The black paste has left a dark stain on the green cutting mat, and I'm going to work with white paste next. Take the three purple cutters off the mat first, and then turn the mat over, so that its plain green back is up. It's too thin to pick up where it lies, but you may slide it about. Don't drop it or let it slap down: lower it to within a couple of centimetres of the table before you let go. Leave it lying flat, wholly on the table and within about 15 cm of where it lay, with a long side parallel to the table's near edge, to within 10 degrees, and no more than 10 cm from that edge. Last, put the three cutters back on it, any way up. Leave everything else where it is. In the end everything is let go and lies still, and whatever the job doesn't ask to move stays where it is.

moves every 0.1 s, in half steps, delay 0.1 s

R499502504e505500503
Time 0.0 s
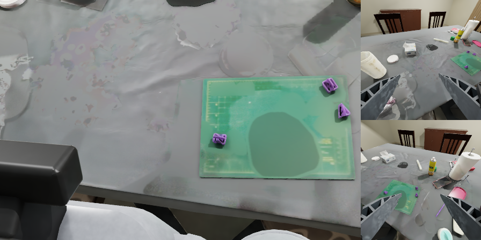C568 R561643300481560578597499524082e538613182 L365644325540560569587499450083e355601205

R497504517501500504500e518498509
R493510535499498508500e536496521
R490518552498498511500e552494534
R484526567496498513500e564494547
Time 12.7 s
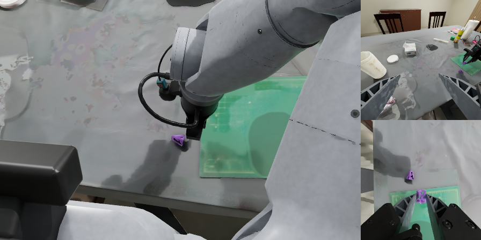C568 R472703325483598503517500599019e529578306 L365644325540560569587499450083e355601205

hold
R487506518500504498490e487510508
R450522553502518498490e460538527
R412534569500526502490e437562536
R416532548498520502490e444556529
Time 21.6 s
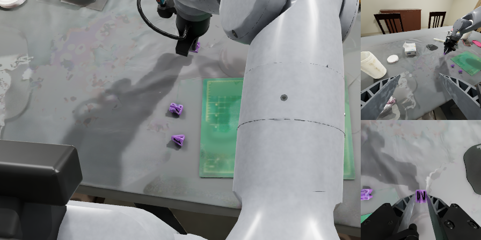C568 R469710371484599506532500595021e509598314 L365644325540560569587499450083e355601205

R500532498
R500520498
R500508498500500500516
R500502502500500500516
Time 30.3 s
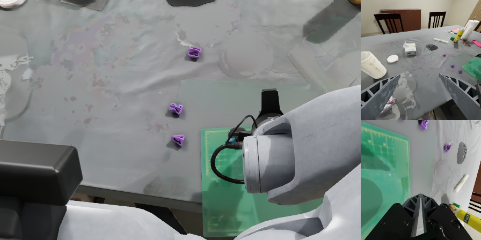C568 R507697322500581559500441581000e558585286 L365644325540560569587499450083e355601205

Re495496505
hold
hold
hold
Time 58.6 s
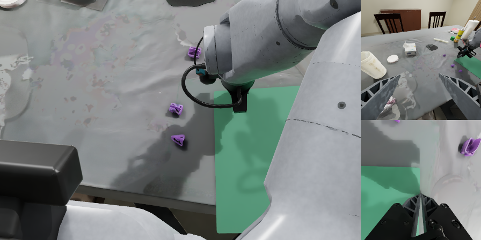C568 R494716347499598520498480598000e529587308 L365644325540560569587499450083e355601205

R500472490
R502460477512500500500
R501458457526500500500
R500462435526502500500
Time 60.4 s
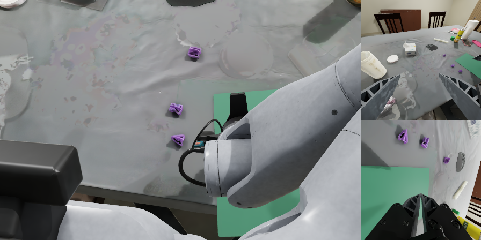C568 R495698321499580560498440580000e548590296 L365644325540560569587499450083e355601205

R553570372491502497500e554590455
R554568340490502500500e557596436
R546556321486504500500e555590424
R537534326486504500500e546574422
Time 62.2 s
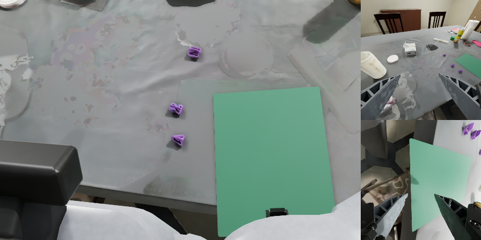C568 R507712274499585553499447585059e564615276 L365644325540560569587499450083e355601205

hold
hold
hold
R501508506
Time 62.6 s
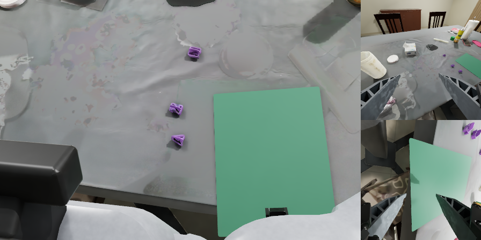C568 R507712274499585553499447585063e564616276 L365644325540560569587499450083e355601205

R500518514
R499522520
R497522521
R497522521
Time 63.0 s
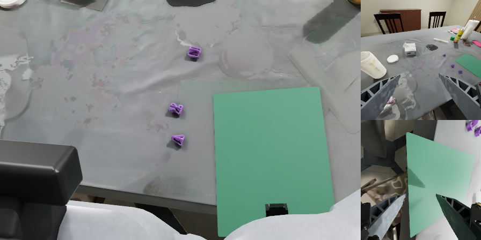C568 R508715276500585553499447585063e563616278 L365644325540560569587499450083e355601205

R499522520
R498514512
R499506506500500500460
R498502500500500502460
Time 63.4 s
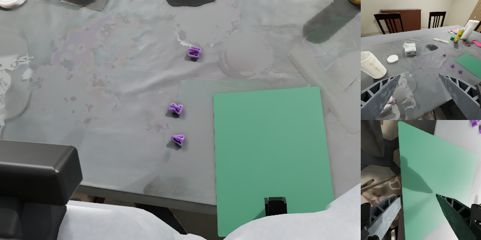C568 R508719279500585553499447585056e561617280 L365644325540560569587499450083e355601205

R500500502500500500460
R502502498498500498460
R502502498498500500460
R501502496498500500460
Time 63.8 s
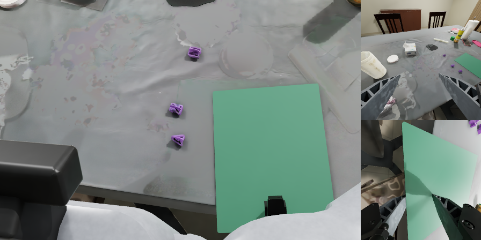C568 R507718280499584554499446584046e561617280 L365644325540560569587499450082e355601205

R502496498
R500488498
R500480502
R501474504
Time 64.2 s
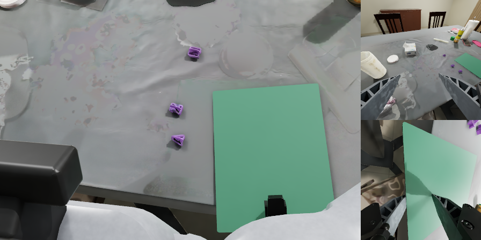C568 R507717280499585553499447585045e561615280 L365644325540560569587499450083e355601205

R501470508500500500460
R502470510502500500460e498472512
R499480520502500500460e491476522
R496492529500498500462
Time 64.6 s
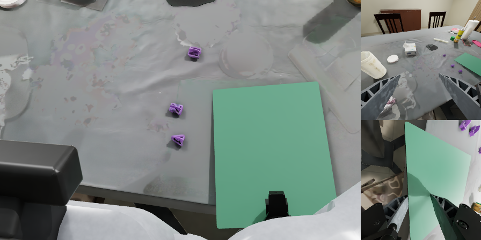C568 R508712281500585553499447585038e562611281 L365644325540560569587499450083e355601205

R497496535502498502463
R499498533502500502463
R501498532
R499498533e480478529
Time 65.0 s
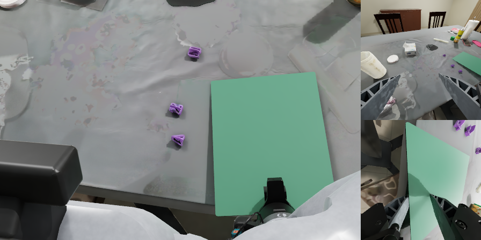C568 R507711287499585553499447585037e560607285 L365644325540560569587499450083e355601205

R499498533e479476532
R500498526
R500500526
R500500528
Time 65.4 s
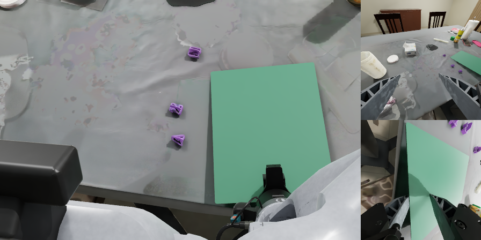C568 R507711292499585553499447585036e557603289 L365644325540560569587499450082e355601205

R501498530
R499498533e485478519
R499500533e483478519
R499500533
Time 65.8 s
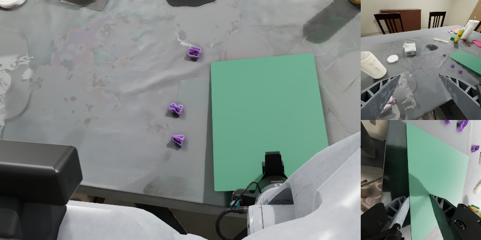C568 R507711298499585553499447585035e555599291 L365644325540560569587499450082e355601205

R501498530
R500498524
R500498524
R500500528
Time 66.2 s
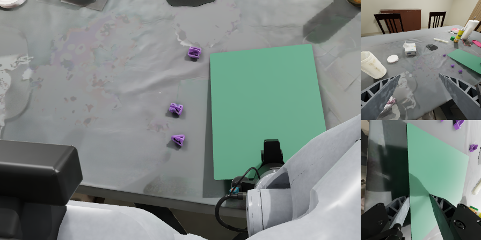C568 R507711303499585553499447585035e554596293 L365644325540560569587499450082e355601205

R501500532
R499498533
R499498531
R499498531
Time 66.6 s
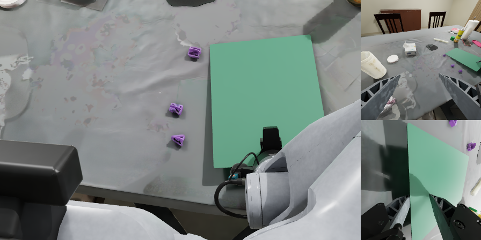C568 R507710309499585553499447585034e552594294 L365644325540560569587499450082e355601205

R499498531
R500498524
R500470512494500499490
R500442502486500500490
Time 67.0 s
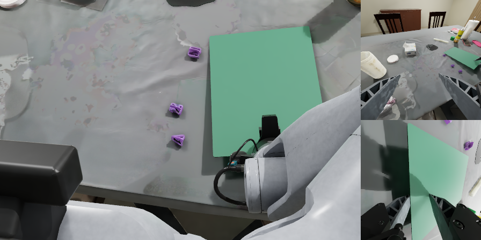C568 R507709314499585552499448585033e551589294 L365644325540560569587499450082e355601205

R502418510484500501490
R499408522486500500490
R498398539486498500490
R499394545484498501471
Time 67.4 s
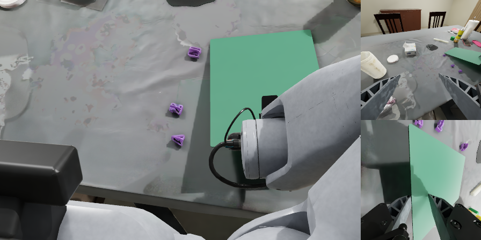C568 R507695314499592538499462592029e549570287 L365644325540560569587499450082e355601205

R499386543494498499472
R500384536500498498474
R499386516498498498478
R500382510498500500481
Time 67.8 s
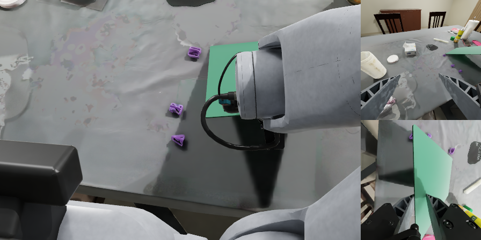C568 R507674318500596528499472596018e545550272 L365644325540560569587499450082e355601205

R499398506498500500484
R499416508498498498487
R501426504496498499490
R501428504496498501492e494486448
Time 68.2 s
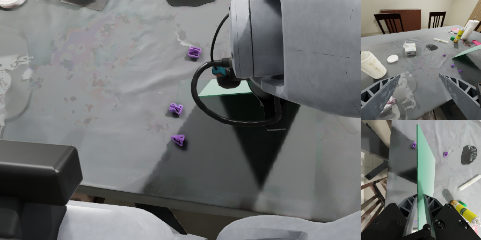C568 R507656317500597523499477597008e542542257 L365644325540560569587499450082e355601205

R508434523504484499494
R513438543512468500500
R511462533510480500500
R505484517506496501500
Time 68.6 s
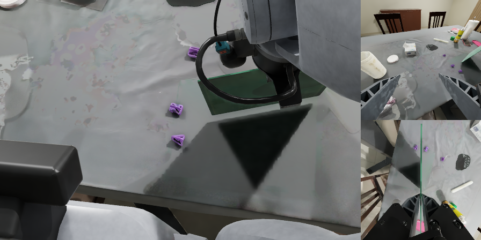C568 R508645321497597523486477596002e542540249 L365644325540560569587499450082e355601205

R501496506
R501496506
R501496506
R501496506
R501498504
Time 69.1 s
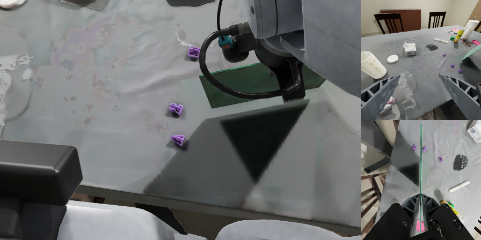C568 R509644322496597524486476596002e542540248 L365644325540560569587499450082e355601205

hold
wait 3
R503500506502498500499e496498503
R509504519506492499499e489494506
R517508534512484496499e476486512
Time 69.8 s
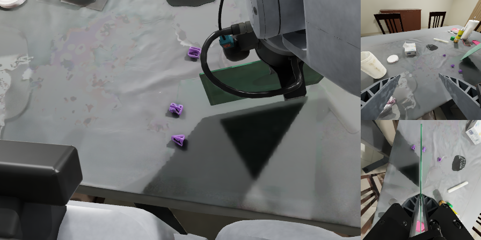C568 R509644323496596526484473595002e541540248 L365644325540560569587499450082e355601205

R523512543515478494499e464482518
R525514543515474496499e457478523
R524516537514470498499e449478526
R524514525510468498499e446478529
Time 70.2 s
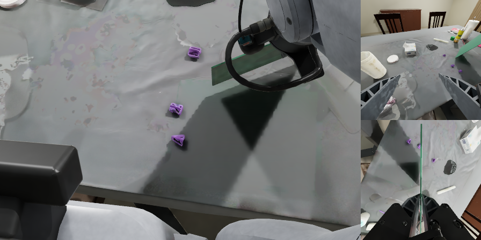C568 R512645332490593537466462586002e535536251 L365644325540560569587499450082e355601205

R520512511504468499499e444480529
R518510499500472502499e444484529
R515506490498476502499e447488525
R513504482496482503499e455490521
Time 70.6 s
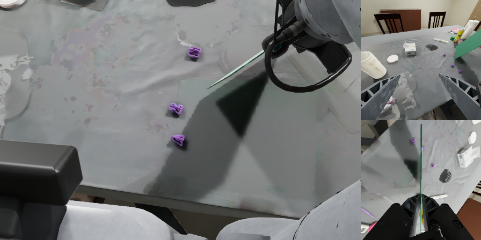C568 R514647334479591537448458574002e525533256 L365644325540560569587499450082e355601205

R509502482494488503499e464494516
R508500489496494503499e478498512
R506500497e489498506
hold
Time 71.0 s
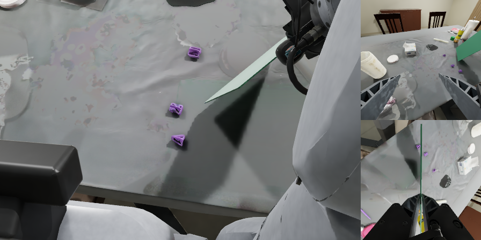C568 R515647331473591533443458570002e519532259 L365644325540560569587499450082e355601205

hold
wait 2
R507508503505484503499
R513514504509470509499
R512520502510470515499
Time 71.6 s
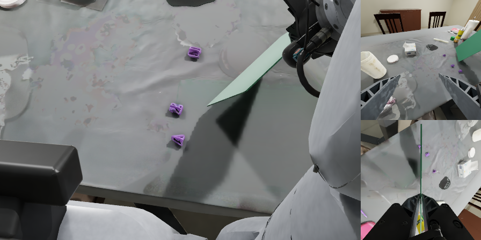C568 R517648332470590532437456564002e522533260 L365644325540560569587499450082e355601205

R512520498509470517499
R511522494509472517499
R511524494509474517499
R503516495506484513499
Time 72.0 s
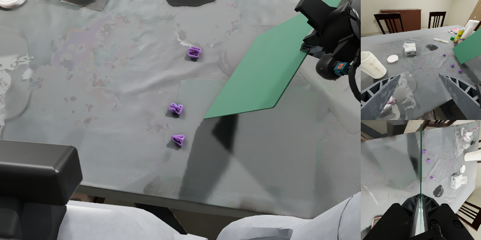C568 R520652331455584529428446544002e539540260 L365644325540560569587499450082e355601205

R503514495504486514499
R505518491506478513499
R507520491506482513499
R503520491504486515499
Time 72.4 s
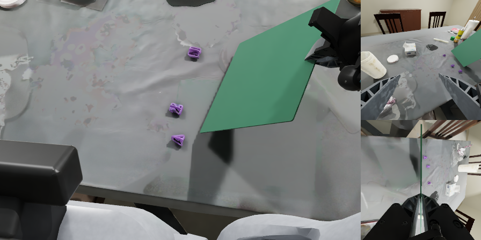C568 R521656328444579525427439531002e550549259 L365644325540560569587499450082e355601205

R502520489504484515499
R504524489504484515499
R503518491504488512499e522532509
R501520492502492510499e512522514
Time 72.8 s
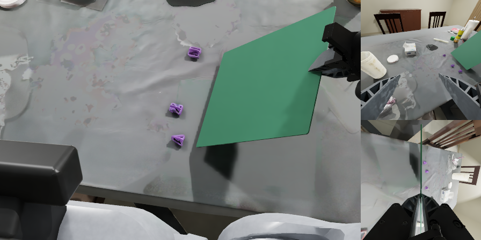C568 R522660326435573519430432520002e559558258 L365644325540560569587499450082e355601205

R503526491501492508499
R503528491502492510499
R501526492502490510499
R500526490502490510499e509526521
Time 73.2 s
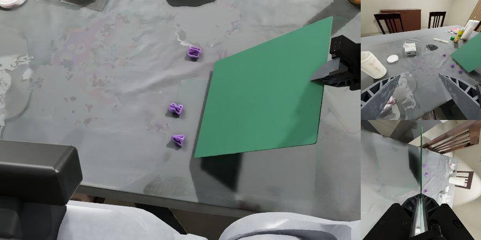C568 R523665324429569515432428514002e562564260 L365644325540560569587499450082e355601205

R500524490502492510499e504520524
R509526493
R512526498
R514524498
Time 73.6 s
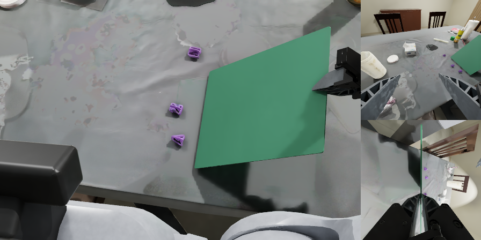C568 R525670322426566512435425511002e563568264 L365644325540560569587499450082e355601205

R514524498
R516528497e500512514
R517530495e501512516
R519532493
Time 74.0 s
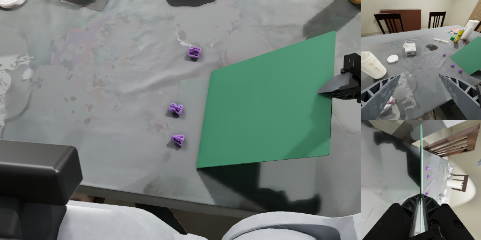C568 R527674322425564513437423511002e564572265 L365644325540560569587499450082e355601205

R515528494
R515528494
R515528494
R517532491
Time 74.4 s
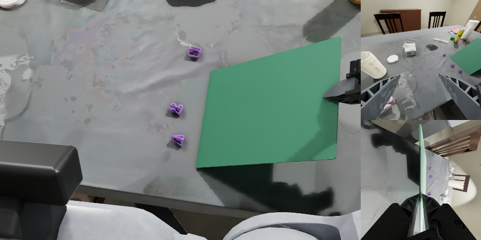C568 R530678322425565513436424510004e565575267 L365644325540560569587499450082e355601205

R519532491
R519532491
R519534493
R517528493
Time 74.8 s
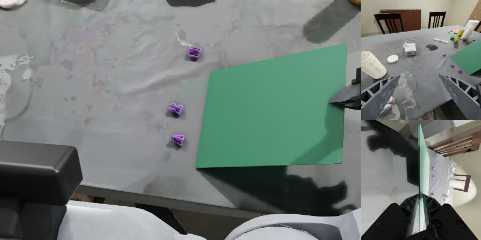C568 R533683321425564513436423510006e566579269 L365644325540560569587499450082e355601205

R515528494
R515532494
R517536493
R517536491
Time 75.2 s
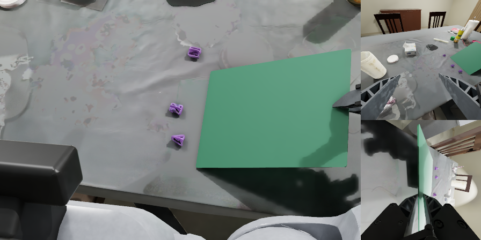C568 R536688321425564513436424510008e566582271 L365644325540560569587499450082e355601205

R517534491
R517534491
R515530492
R513530492
